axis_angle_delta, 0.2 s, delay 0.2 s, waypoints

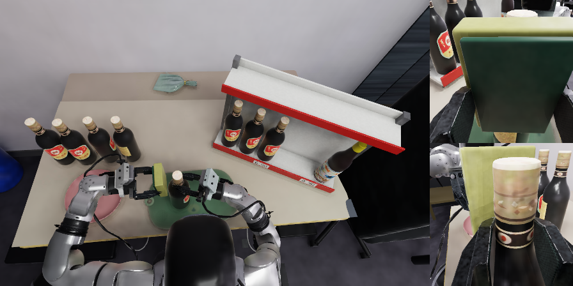R 250 56 208, 25 97 5, 97 -25 -1, 28. L 250 110 210, 12 -99 -11, -99 -12 1, 56. Camera 12 15 855, 49 -10 -87, -5 -100 8

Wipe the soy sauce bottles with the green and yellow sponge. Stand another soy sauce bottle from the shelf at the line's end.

right position: 0.1 0.2 -1.1; rotation: -0.69 0.68 -0.25 2.0; gripper: 0.0
left position: 0.0 -0.9 -3.3; rotation: 0.99 0.10 -0.02 3.6; gripper: 1.6
